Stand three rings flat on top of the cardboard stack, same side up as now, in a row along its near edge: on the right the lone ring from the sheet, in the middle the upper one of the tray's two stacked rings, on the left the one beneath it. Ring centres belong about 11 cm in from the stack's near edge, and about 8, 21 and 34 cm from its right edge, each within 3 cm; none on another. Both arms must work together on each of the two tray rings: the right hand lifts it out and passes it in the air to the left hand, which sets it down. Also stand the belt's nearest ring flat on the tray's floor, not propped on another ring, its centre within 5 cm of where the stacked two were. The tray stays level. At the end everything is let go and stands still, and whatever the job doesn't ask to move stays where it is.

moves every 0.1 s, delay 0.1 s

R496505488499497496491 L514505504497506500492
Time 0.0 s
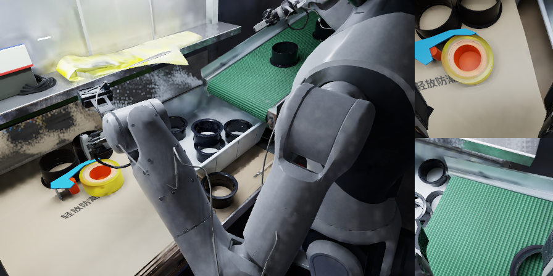C537 R544581537426558534541500591121e648596503 L437613402453559566580497559121e511621315

R493511476499493492491 L528510509494512500492
R495507483500495494494e511474503 L521508506496509500495e498484478
R495507482500495494486e512468504 L521509506496508500489e497479474
R495512476500493489487 L528513507493512501490
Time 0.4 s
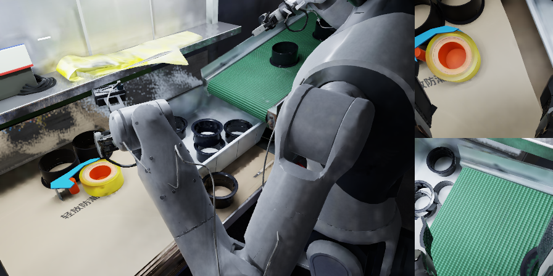C537 R541584530428564527534499594110e649591505 L445615404461562568587500550112e511619311

R494511476500493491492 L528512508494512500493
R491507474499492493486 L527511508494511500489e494482484
R490511469498491491487e477498510 L531512509493513500490e491476482
R489509472499492492492e481494509 L527512507494511500494
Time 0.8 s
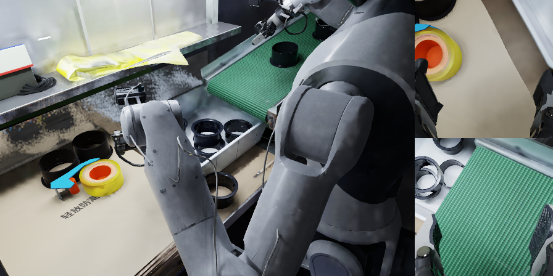C537 R539590520435574519524496597092e645586508 L456620408472567569594504534098e509612304

R490509474500492492486 L527512507494511500490
R489511470499491491487 L532512509494514501490e489481492
R490509473499492492492e487480507 L528509508495512501494e488478491
R492508475499493492487 L527511507494511500489
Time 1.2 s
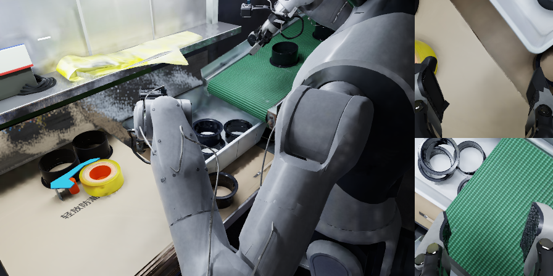C537 R535595508444582510512496599076e637583511 L467624411483572567598507517086e506606301

R491510473499492491487 L531512509493513500490
R491510475499493492492 L527510508494512500493
R490511475499493491486 L527509508495512501489e485485503
R489514472499491490487 L531511509494513501490e482485506
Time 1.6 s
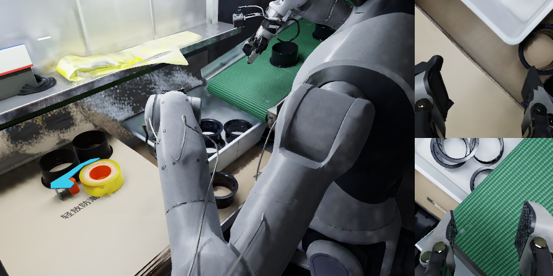C537 R532599498453588503501498600061e631575514 L478629414493578563600508500074e501602302

R490512476500492492492 L527510507494511500494
R489514477500493494492 L526509508495512500490
R487518475499493494493 L530509510495513500490
R488519476499494495495e479489500 L527509509495511500493e485498516
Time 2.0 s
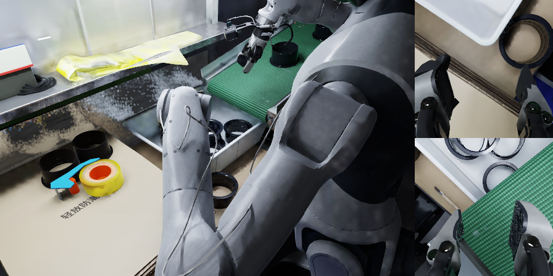C537 R528605488463593498491499600047e622571515 L489633416503583556598508483061e496600306

R487522478500496498500e484489500 L526509509495511501489e484494515
R485523481501497500500 L526512506494512501490
R486525480501496500500 L527512507495512500494
R485528481500496501500 L526514506495512500495
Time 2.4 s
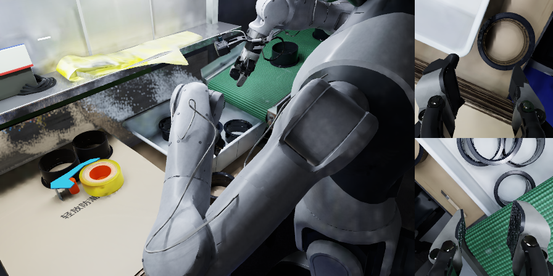C537 R522614480465593495485499599044e614569515 L500637419511587548594507466049e491601313

R484530483500496501500e484500498 L525517505495512501495e489498517
R485530485500496500500e483498498 L524518504495512500500e487493516
R484530489501496500500 L518522499494512501500
R482531491501496501500 L516526497494512501500
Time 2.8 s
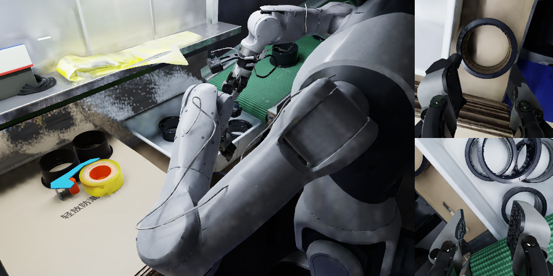C537 R515625474463593494480499598044e608570514 L510644420518590539587504450044e487602320

R484532490500496500500 L515526496494511500500e494498511
R484531492500497500500 L513526495495510499500e493494508
R485528495500497500500 L508524494496509501500
R488524496 L506522493496506501500
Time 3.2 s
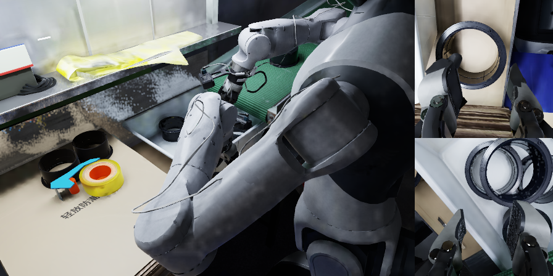C537 R508636471462592493475498597044e601574513 L515654419523593530578501437044e486602324

R490519497500498500500 L507517495497505500500
R493513497 L506512496498504499500e494492504
R495511498 L505510497e493489501
R495510499500499500500 L500509496
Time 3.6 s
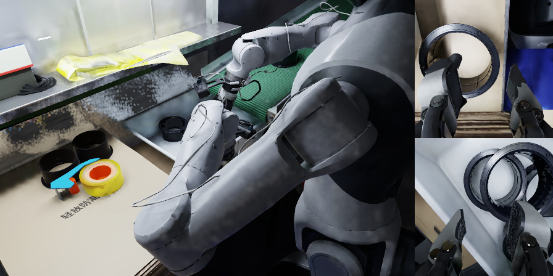C537 R504642470461592492474498596044e598577512 L518660417525593525573498432044e485602325

R496509499 L501509496
R496507499500499500500 L502508497
R496506499 L503508497
R497507499 L503507497e497495500
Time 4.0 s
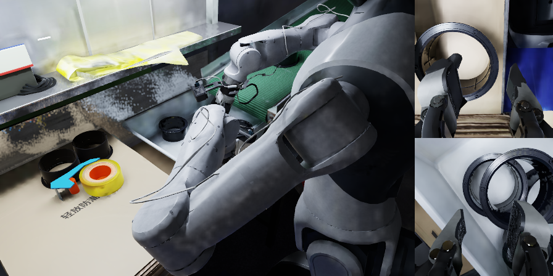C537 R502645470461592491473498596044e596578511 L518663416525594525573499432044e485601324

R498507499500499500500 L503507497e496494500
R498506499 L500506497
R498504500 L500504498
R499502500 L499502499
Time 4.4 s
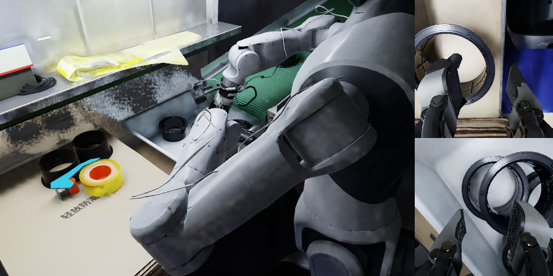C537 R501647470461592491472498596044e596579511 L519666415525594525573499432044e484600324

L500502499
L500501499
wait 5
R502507501501492498500 L499507496
R504513502502485496500 L498514494
R505516505503483495500 L498520493
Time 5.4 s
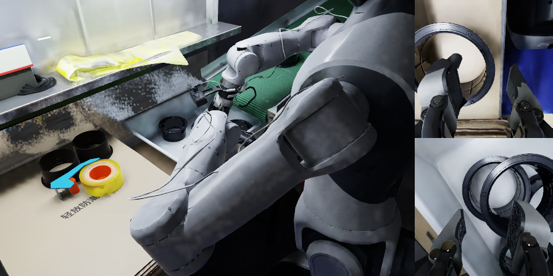C537 R502649469464592488463498593044e595580510 L519668415525594525573499432044e485600323

R504516505503483495500 L499522494
R502520504502491496500 L500522496
R500523502 L500521498
R501525499 L501519500
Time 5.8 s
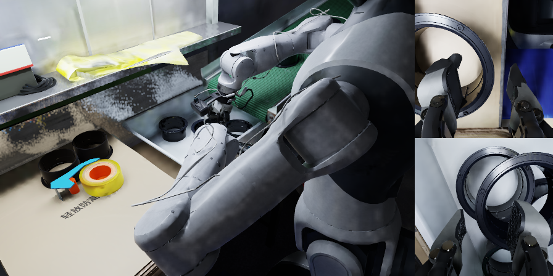C537 R503657471471595486447497585044e592580509 L518676413525594525574499432044e486602322

R502525499 L501518500
R501515500500500500460e501512498 L501510500499500500460
R501506500500500500460e502508499 L502503500499500500460
R500499499499500500469 L501499501500500500469
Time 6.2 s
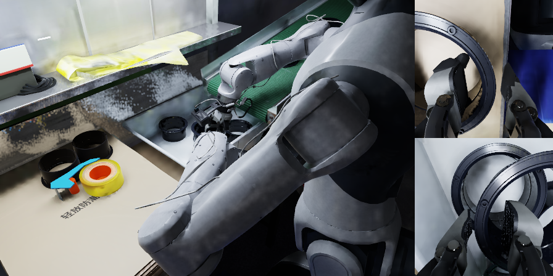C537 R503664471472595486447497585025e592584508 L518681412525594524574498432025e487604322

R500499501499500500483 L501499501500500500482
R500499502500501500483 L500499501500500500482
R500499502500501500483 L500499501501500500482
R500495501 L501491500
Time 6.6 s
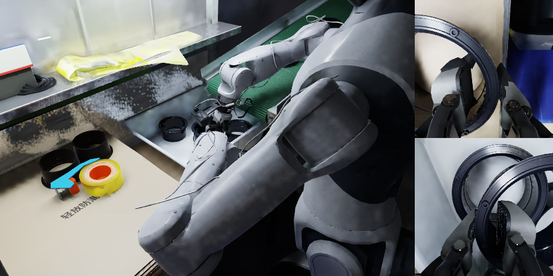C537 R503664471472595485447497585018e592585508 L518681413525594524574498433018e487603322

R500490500 L502482498
R499483500 L504476496
R499478501 L505474494
R498473502 L503465496
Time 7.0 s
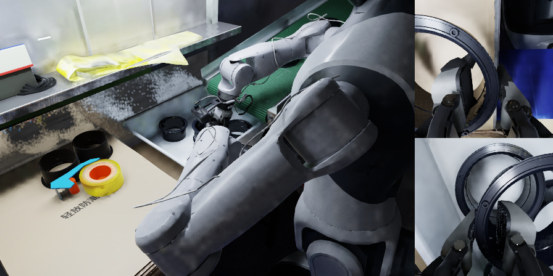C537 R504660471472595485447498585018e592583509 L521675411525594524574498432018e487601321

R497469502 L499455499
R497474502 L497456503
R497482502 L496464503
R499488501 L497472502
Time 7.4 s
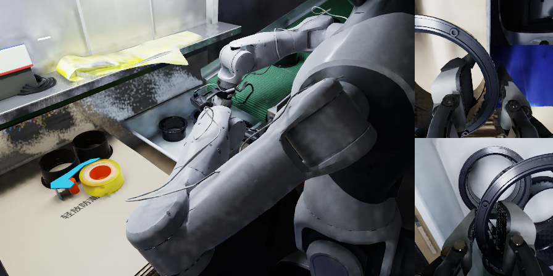C537 R503650471472595485447498585018e593579510 L522659410526594524574497432018e484596320

R499490500 L497478502
R499492500 L498484502
R499494501 L497487502
R499495501 L498488501e493486503
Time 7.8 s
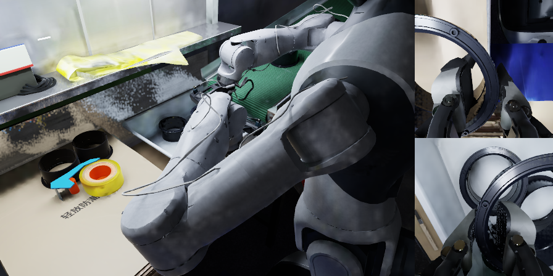C537 R503647471472595485447498585018e593578510 L521651410525594524574498432018e483593320

R500495501 L498489501e493485502
R500496501 L498492500
R499496500 L499493500
R499497500 L499494500
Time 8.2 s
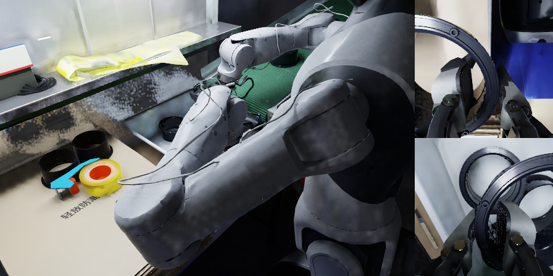C537 R503646472472595485447498585018e593577510 L521648410525594524574498432018e481589321

R499497500 L498493501
R500497500 L498493501e495487502
R500497500 L498495501e495486502
R499498500 L498498500
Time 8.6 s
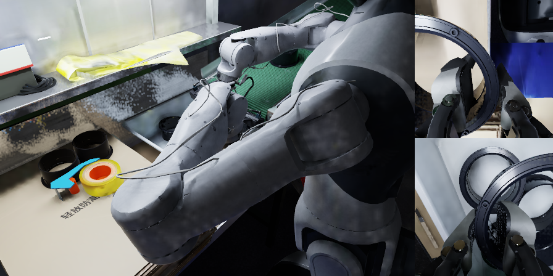C537 R503645472472595485447498585018e593577510 L521645410525594525574498432018e480587321

hold
hold
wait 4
L490495498
L479491495
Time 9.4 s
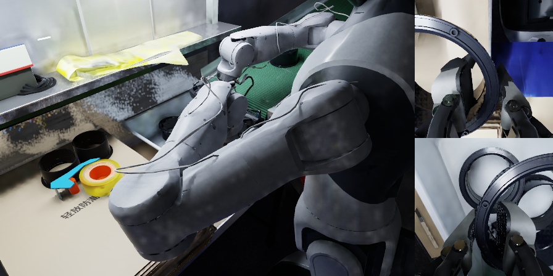C537 R503645472472595485447498585018e593577510 L521645410525594524573498432018e479585320

L468490492
L465490488500497501490
L466490487500496501490
L468493483500493501490
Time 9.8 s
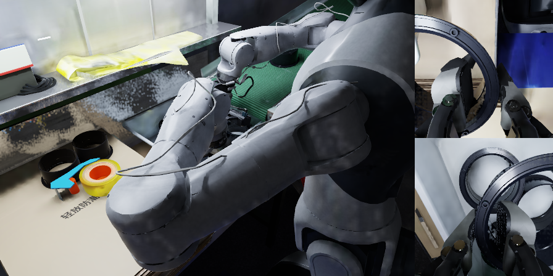C537 R503645472472595485447498585018e593577510 L510641406525594524574498433018e482579313

L469496479500489501490
L471498476500489501490
L473499475500489500490
L472500473500489500490
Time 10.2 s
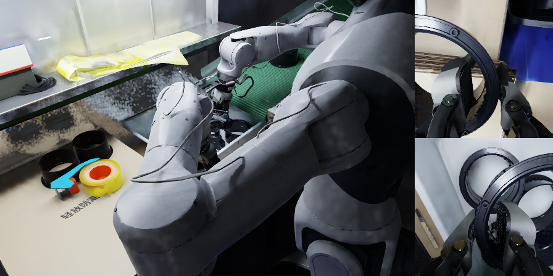C537 R503645472472595485447498585018e593577510 L499639397521594528582498443018e488572302

L472501473499489501490
L473503473499489501490
L474504473500489501490
L479504477499492500490
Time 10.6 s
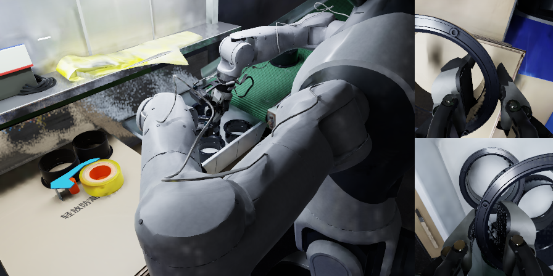C537 R503645472472595485447498585018e593577510 L488640388516594531590499457018e496565294

L488512485499496500490
Re500494500 L494521493
Re500494500 L498522495
L500517498
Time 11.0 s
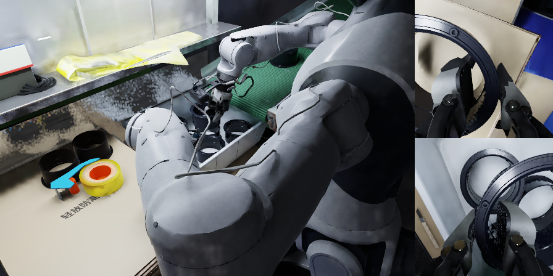C537 R502645472472595485447498585018e593576510 L483645382514594532592499462018e499562291

L501509499499500499523
L500504499499500499523
L500501500500501500518
hold
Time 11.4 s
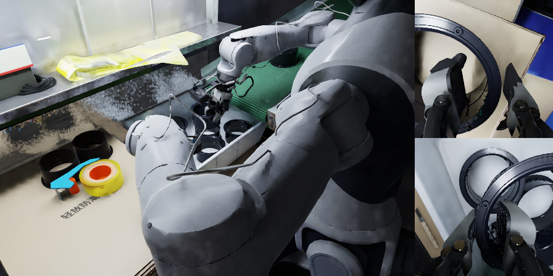C537 R503645472472595485447497585018e593576510 L483648382515594531592498462037e498563292

hold
hold
hold
R500496490500497500490 L500489500
R499493481500493500490 L500476500
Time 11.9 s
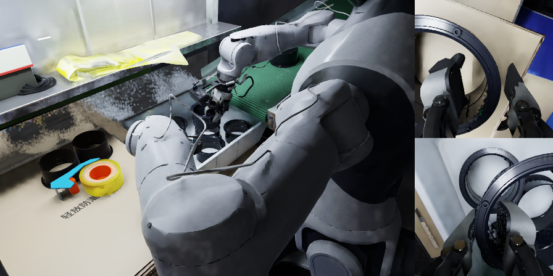C537 R503645471472595485447497585018e592575510 L484648382515594531592498461039e498563292

R497490474500490500490 L495466504
R496488472500490501490 L492463506
R496488472500490501490 L491463507
R497488471500490500490 L482470513503497500500
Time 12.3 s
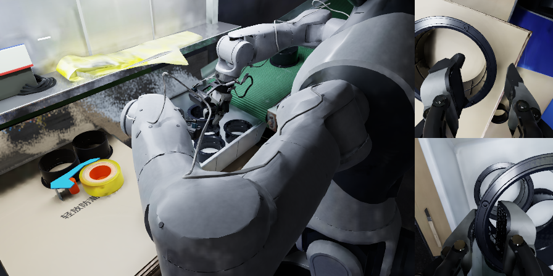C537 R502641462474595482437497578018e588574508 L483635383516594530592497461039e499562291

R497488471500490500490 L475476520506496499500
R496488471500489501490 L474479522506496498500
R496488472500489501490 L473482523506496498500
R496488472500490500490 L472484524506496498500
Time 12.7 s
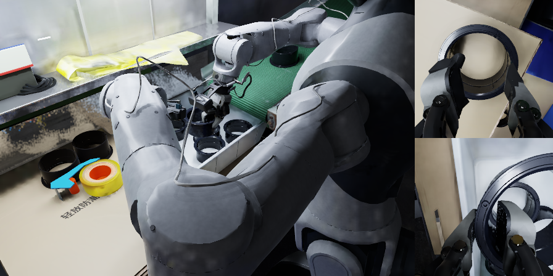C537 R501637451477595478427497568018e582572505 L474626390517591537594497466039e495564295

R496488471500490500490 L472484523506496498500
R495488471500490501490 L473484524506496498500
R495488471500490501490e483487487 L472484524506496497500
R496488472500490500490e483485486 L473484524506496497500
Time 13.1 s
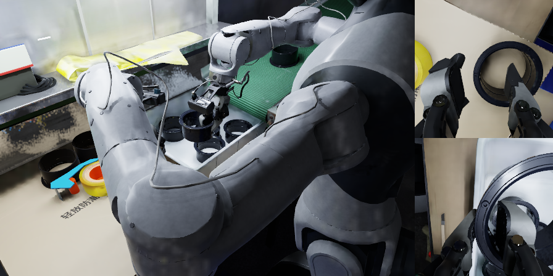C537 R499633439480595475418498557018e576570501 L464621399518588544596496471039e489569301

R497493484501493500490 L483489515504497499500
R494495484501493500490 L485489517504498499500e491510514
R492494479500492500490 L481487523505497498500e487512520
R490492472500490500490 L479486528506496497500
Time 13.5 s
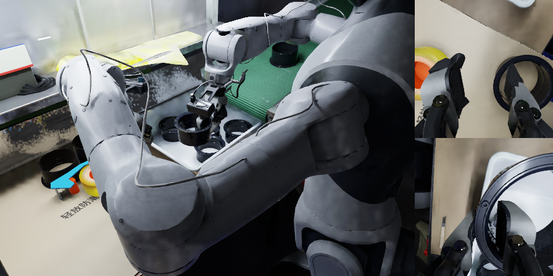C537 R497630432483595473412498548018e570566496 L456616406518585550597495474039e484572307

R487492473500490500490 L496491529506496497500
R483494473500490501490e479491476 L513494532507496497500
R484495476500491501490e482491476 L520498529505497498500
R486497482501492500490 L521502521504497498500
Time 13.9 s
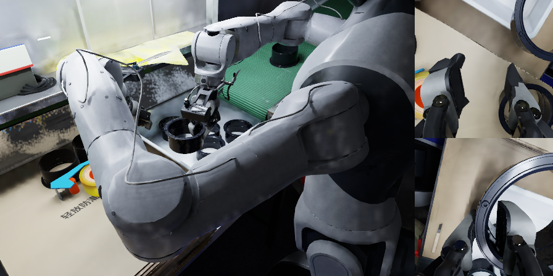C537 R492628421486595471406497535018e563565488 L456613418518579558598493480039e481575313

R488498486500494500490 L521503516504498498500
R491499490500496500490 L516503509503499499500
R496497495 L508507505
R499495498 L503511503
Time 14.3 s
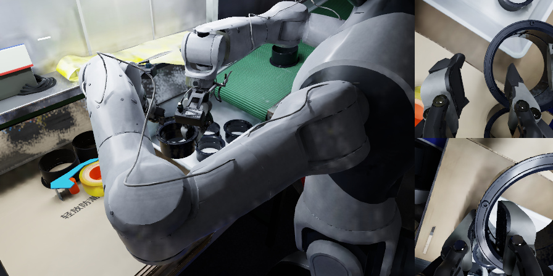C537 R488627416489595470404497528018e558563482 L463615424518576563598492482039e481577313

R500494500e501490499 L502511502
R500494500e501489499 L503509502
R500496502 L502508502
R500497500 L502507502
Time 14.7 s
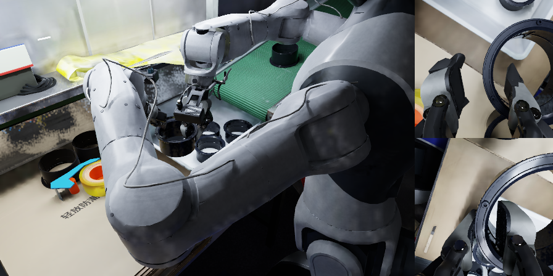C537 R487625416489595470404497528018e558561481 L463618425517576563598492483039e481578313

R501497500 L502507502
R500498500 L502504501
R500497500 L502504501
R500497500 L501505502
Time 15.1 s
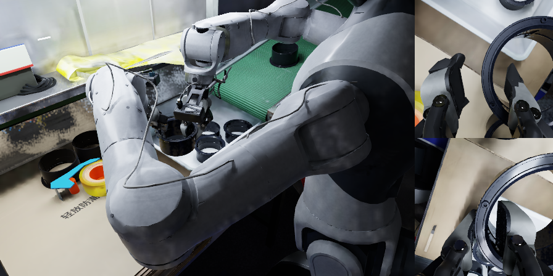C537 R487624416489595470404497528018e558560481 L464621425518576563598492482039e482578313

R500496500e501492499 L501506502
R500497500e501492499 L501503501
hold
hold
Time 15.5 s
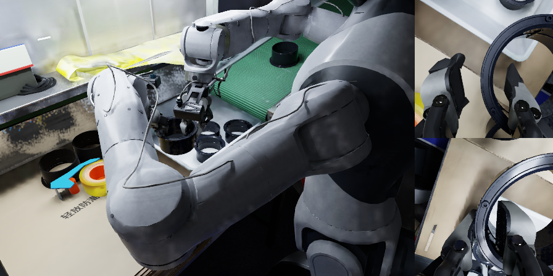C537 R487623416489595470404497528018e558558481 L464622425518576562598492482039e482579313

hold
hold
L500500500500500500461
L500500500500500500461
L500500500500500500474
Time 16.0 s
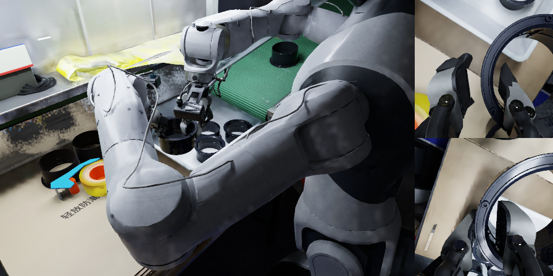C537 R487623416489595470404497528018e558558481 L464622426518576563598492482019e482579313

L499500500500500500489
L499500500500500500489
L499500500500500500489
R501501499500500500523
R501501499500500500523
R500500500500500500519
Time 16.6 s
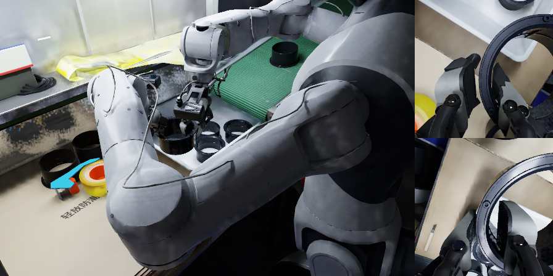C537 R488623416489595470404497528028e558558481 L464622425518576563598491482012e482579313

hold
hold
hold
hold
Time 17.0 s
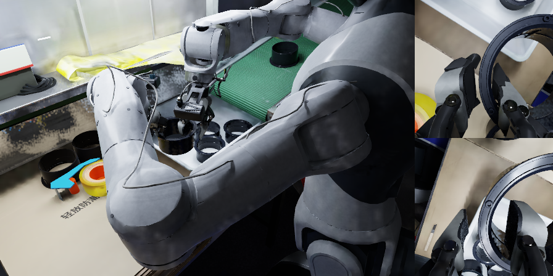C537 R488623416489595470404497528039e559557481 L464622425518576563598491482012e482579313

R501487502
R501474504
R500466505 L498501497
R500467506 L495501494
R503478515500506501500 L492501492
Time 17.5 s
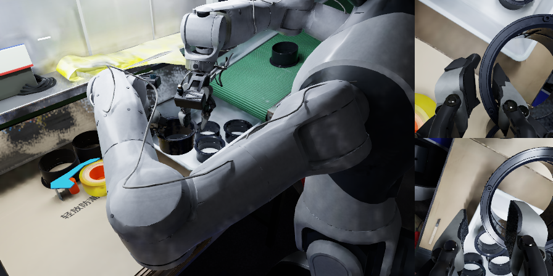C537 R489614417489595470404498528039e560554481 L464622425518576562598492482012e482579313

R506487523500512501500 L491501491
R510500528500516500500e522487521 L491501489500498500490
R511508528500518500500e522489521 L490501488
R512512530501519500500 L485500481500495500490
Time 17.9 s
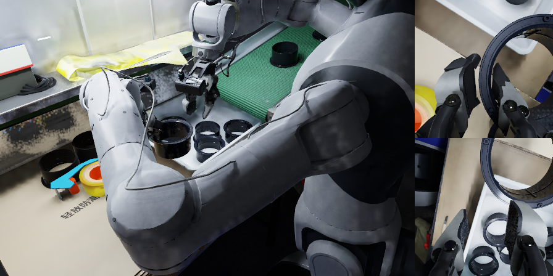C537 R491611425484595472410498544039e566549487 L461623421518576562598492482012e483577310

R512512529500518500500 L480500474500492500490
R509513526500517500500 L478500468499491500490
R507514525500517500500 L479500467499492500490
R506511517500512500500 L484499476500494500490
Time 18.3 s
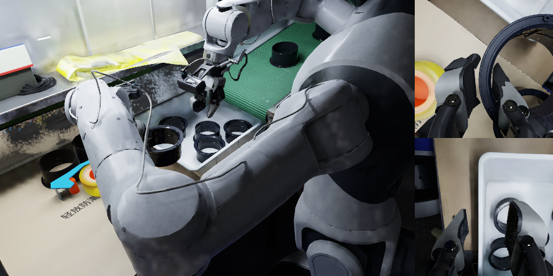C537 R495616435477595477425497566039e573549494 L454623411512576564599491492012e487573304

R505512516500511500500 L485499475500493500490
R504515518500514500500 L484499470500492500490
R504514516500512499500 L486500474500494500490
R503515514500512499500 L489501473500494500490
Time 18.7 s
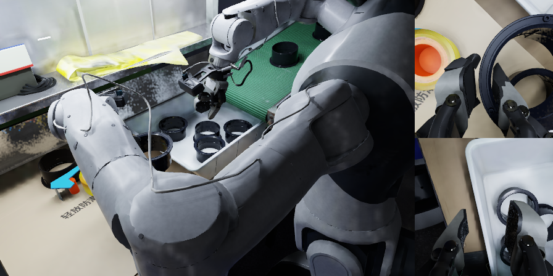C537 R497621442473595482439497579039e577550498 L448622401506576565600492501012e492568298

R501517515500514500500 L488501468500492499490
R502515513500511500500 L490501471499493500490
R501516513500512500500e503513506 L491501472499494500490
R499519514500515500500e502516506 L491501467499493500490
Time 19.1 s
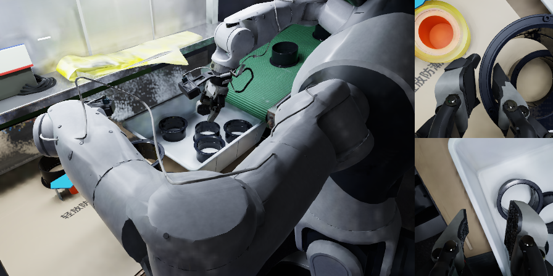C537 R497627447470595488454497589039e578553500 L444621391500576565599491510012e497562293

R501516510499511499500 L492501471499493500490
R500516510500511500500 L493501471499493500490
R499519514500515500500 L492500468500493499490
R501517511500511499500 L492501471499494499490
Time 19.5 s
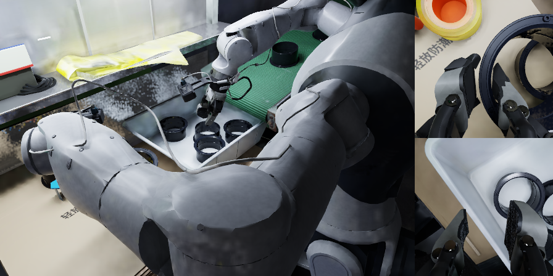C537 R496634452468595494472497596039e578557501 L441621380494576565598491519012e503556289

R501517511499511500500 L492503471499493500490e512482496
R498520513500515500500 L492504467500492500490e514480496
R501519510500512499500 L493504470499494500490
R500519507499512500500 L493513474499494500490
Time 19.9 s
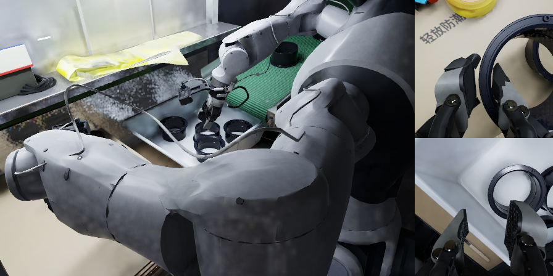C537 R496641457468595500490497599039e578562502 L438622368489576564596491528012e508550287

R499522509499515500500 L493521473499492500490
R500518507500511499500 L496519477499493499490
R499520505500512499500 L498523485499494499490
R498523505500515500500 L498528490500494500490
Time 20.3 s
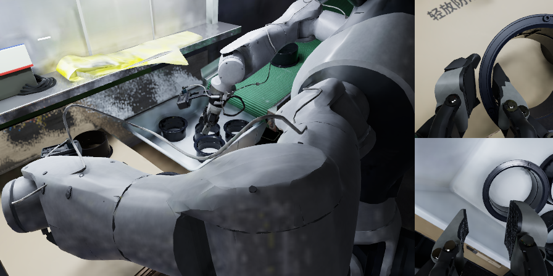C537 R495648460468595506508497600039e577567501 L435628360483576563593491536012e510548286

R500519502499510500500 L502524493499496499490
R499516500499509500500 L503519497
R497516502499511500500 L501517500
R498518501499510499500 L502518499
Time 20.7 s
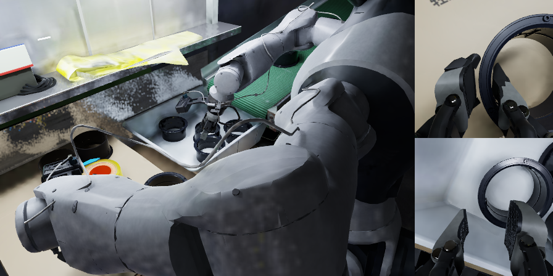C537 R495655462469595511525497597039e575573500 L435636359480576562591491540012e509549287

R499512500499507500500 L501512498
R499509499499506500500 L500509498
R499508499500506500500 L499508499
R498507503502504500500 L500507499
